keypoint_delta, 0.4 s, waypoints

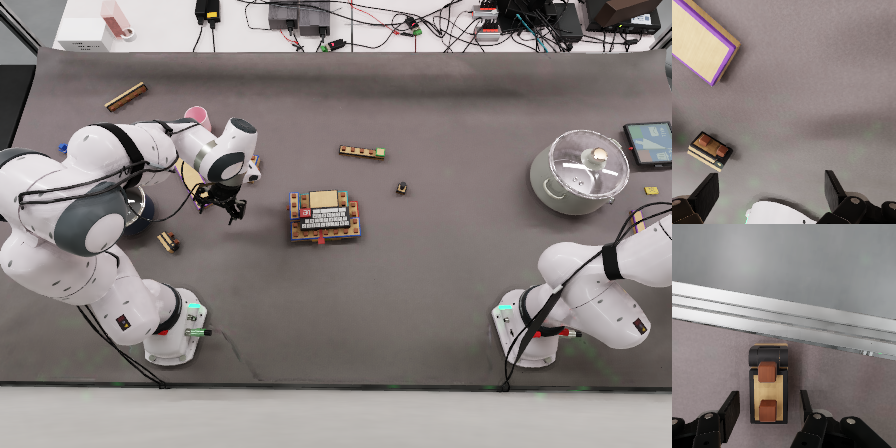R 1181 1181 301, 0 100 0, 18 0 -98, 54. L -382 1119 427, -40 82 -40, 90 30 -30, 89. Camera 1214, -1 94 34, 100 1 0

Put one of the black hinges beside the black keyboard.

R500500500 L399539484442440438491493518
